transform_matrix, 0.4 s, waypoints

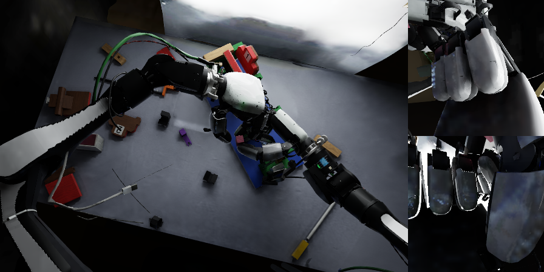R 369 10 234, -32 87 38, -90 -40 15, 15, tips 44 95 69, 47 53 74, 26 78 11, 41 75 -2, 54 74 -18. L 375 16 245, -80 -35 -49, 40 -92 0, 36, tips 39 -102 76, 40 -39 79, 23 -72 15, 36 -75 1, 52 -72 -12. Camera 174 47 985, 24 6 -97, 25 -97 0
right matrix: -0.280 -0.904 -0.322 0.369 0.299 -0.401 0.866 0.010 -0.912 0.146 0.382 0.234; gripper: 0.015; thumb: 0.044 0.095 0.069; index: 0.047 0.053 0.074; middle: 0.026 0.078 0.011; ring: 0.041 0.075 -0.002; little: 0.054 0.074 -0.018
left matrix: 0.454 0.397 -0.797 0.375 0.196 -0.918 -0.346 0.016 -0.869 0.001 -0.495 0.245; gripper: 0.036; thumb: 0.039 -0.102 0.076; index: 0.040 -0.039 0.079; middle: 0.023 -0.072 0.015; ring: 0.036 -0.075 0.001; little: 0.052 -0.072 -0.012

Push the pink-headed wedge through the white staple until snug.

right matrix: -0.280 -0.904 -0.323 0.369 0.298 -0.401 0.866 0.010 -0.913 0.146 0.382 0.233; gripper: 0.000; index: 0.047 0.052 0.074
left matrix: 0.456 0.398 -0.796 0.367 0.203 -0.917 -0.343 0.013 -0.867 -0.005 -0.499 0.236; gripper: 0.034; index: 0.040 -0.038 0.079
